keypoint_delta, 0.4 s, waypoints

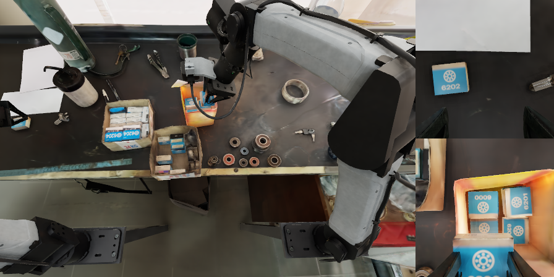R 7 424 321, -41 91 -5, -12 0 99, 37. L -562 465 268, -5 90 43, 99 -2 15, 63. Camera 548, 2 91 41, 100 -2 0

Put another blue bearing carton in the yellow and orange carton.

R500500500500500504501501495 L475510503487503499497501490
